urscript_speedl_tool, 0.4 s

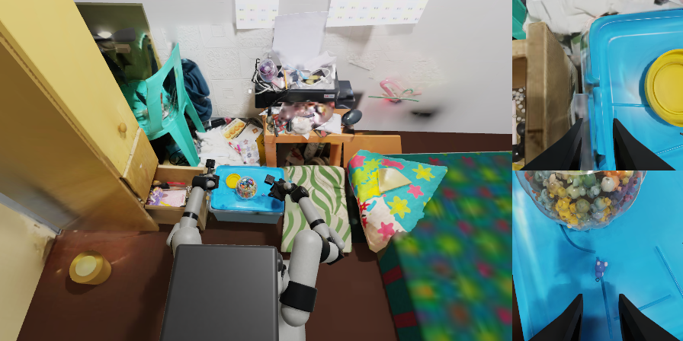R 76 1266 676, -58 78 22, 35 -1 94, 29. L -230 1254 746, 7 82 56, 99 1 -14, 24. Camera 1327, 0 84 54, 100 0 0

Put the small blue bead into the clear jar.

speedl(in_tool([-0.009, -0.002, 0.042, 0.01, 0.00, 0.04]), a=5) # right
rq_move(174) # right
speedl(in_tool([0.000, 0.000, 0.000, 0.00, 0.00, 0.00]), a=5) # left
rq_move(187) # left
